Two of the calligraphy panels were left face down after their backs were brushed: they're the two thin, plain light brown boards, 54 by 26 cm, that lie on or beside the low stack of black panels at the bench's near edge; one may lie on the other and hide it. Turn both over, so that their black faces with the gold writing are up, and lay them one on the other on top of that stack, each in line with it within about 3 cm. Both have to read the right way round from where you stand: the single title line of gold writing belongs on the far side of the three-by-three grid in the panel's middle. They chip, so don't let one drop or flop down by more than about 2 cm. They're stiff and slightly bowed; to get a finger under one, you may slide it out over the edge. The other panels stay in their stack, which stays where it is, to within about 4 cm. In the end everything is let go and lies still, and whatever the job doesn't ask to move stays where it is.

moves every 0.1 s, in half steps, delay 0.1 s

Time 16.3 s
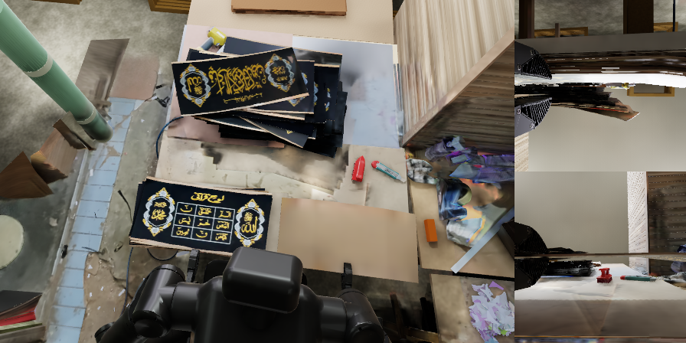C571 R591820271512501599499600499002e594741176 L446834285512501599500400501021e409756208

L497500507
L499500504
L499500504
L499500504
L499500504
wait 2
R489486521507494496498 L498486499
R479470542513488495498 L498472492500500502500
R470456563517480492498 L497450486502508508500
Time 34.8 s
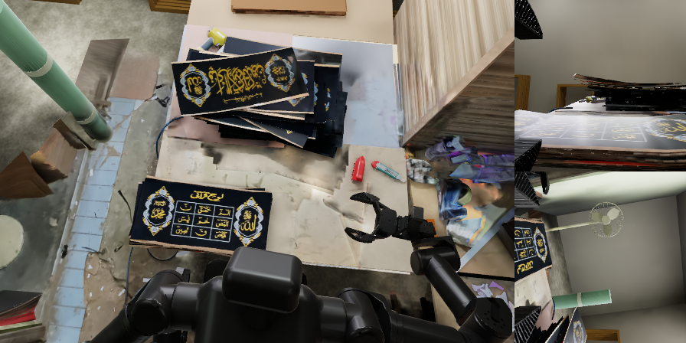C571 R572759308404500527527514595106e634715222 L439815272512500599500600500105e399739198

done
